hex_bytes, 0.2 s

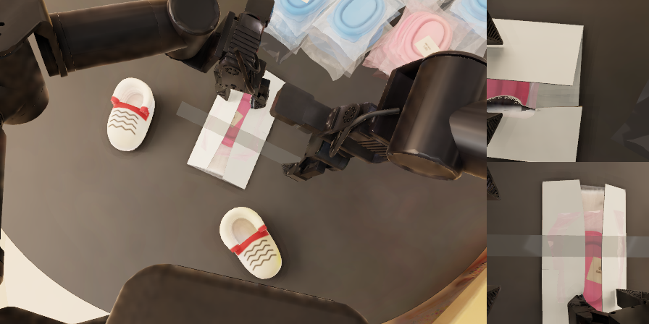R 99 701 164, -30 95 13, 39 0 92, 75. L -3 793 300, 0 100 0, 95 0 -30, 61. Camera 824, 0 98 19, 100 0 0

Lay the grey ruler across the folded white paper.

8018057F98008008004467FD7FB7C280B7FA801664
